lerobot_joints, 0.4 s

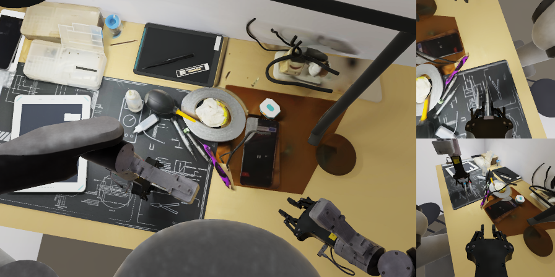R joints -58 61 11 -129 26 6 24, 231 -152 86, 40 71 -58, 87 -50 -1, 24. L joints -67 61 101 -119 -11 37 -49, 250 155 31, -7 -25 -97, -97 26 0, 17. Camera 126 10 1096, 22 3 -97, 15 -99 0
{"right_j1.pos": -58.1, "right_j2.pos": 60.6, "right_j3.pos": 10.5, "right_j4.pos": -129.2, "right_j5.pos": 26.2, "right_j6.pos": 6.0, "right_j7.pos": 24.2, "right_grip.pos": 35, "left_j1.pos": -67.0, "left_j2.pos": 61.3, "left_j3.pos": 101.4, "left_j4.pos": -119.4, "left_j5.pos": -11.2, "left_j6.pos": 37.2, "left_j7.pos": -48.8, "left_grip.pos": 24}

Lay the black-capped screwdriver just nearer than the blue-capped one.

{"right_j1.pos": -58.1, "right_j2.pos": 60.6, "right_j3.pos": 10.5, "right_j4.pos": -129.2, "right_j5.pos": 26.2, "right_j6.pos": 6.0, "right_j7.pos": 24.2, "right_grip.pos": 35, "left_j1.pos": -78.0, "left_j2.pos": 45.4, "left_j3.pos": 100.8, "left_j4.pos": -101.7, "left_j5.pos": -5.9, "left_j6.pos": 14.1, "left_j7.pos": -67.9, "left_grip.pos": 23}
